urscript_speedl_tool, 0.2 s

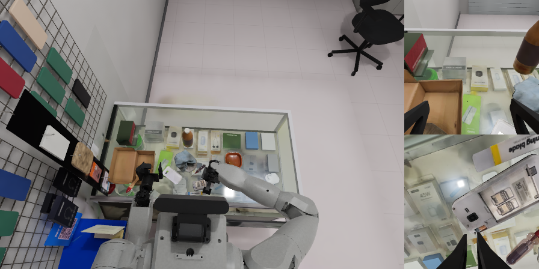R 78 1286 350, -1 100 0, -95 -1 32, 11. L -245 1189 405, 5 36 93, 100 -1 -5, 89. Camera 1336, 2 90 44, 100 -2 0

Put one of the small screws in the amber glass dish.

speedl(in_tool([0.004, -0.001, 0.029, 0.01, 0.00, 0.00]), a=5) # right
rq_move(222) # right
speedl(in_tool([0.000, 0.000, 0.000, 0.00, 0.00, 0.00]), a=5) # left
rq_move(3) # left
